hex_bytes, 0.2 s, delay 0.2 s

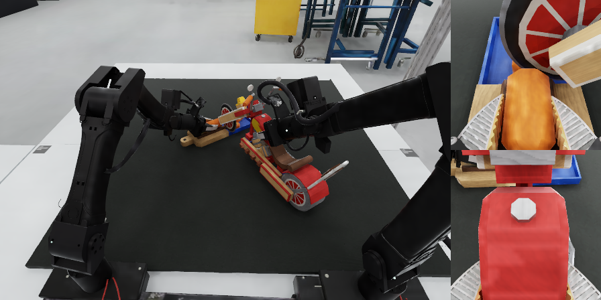R 117 425 565, -40 63 67, 86 -1 51, 42. L -59 523 751, 76 43 49, 54 1 -84, 34. Camera 566, -1 66 76, 100 1 0

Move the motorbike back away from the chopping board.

7F58057D67F37FD803FE9800800800800800800FF0
